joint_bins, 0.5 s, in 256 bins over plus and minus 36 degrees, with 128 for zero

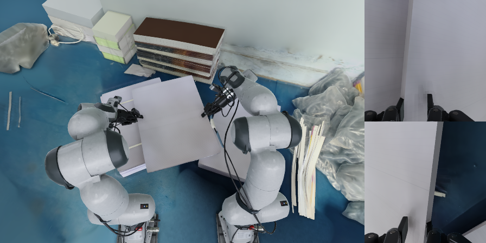R joints 7 24 -9 -109 45 102 -49, 526 -111 175, -30 66 -69, 26 -64 -72, 28. L joints 2 5 15 -138 -63 128 42, 509 273 173, 29 -63 -72, 27 -67 69, 31. Camera -86 21 1237, 47 0 -88, -1 -100 -1

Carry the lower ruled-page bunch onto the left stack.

139 137 137 140 133 136 140 1 142 141 138 143 136 113 135 0
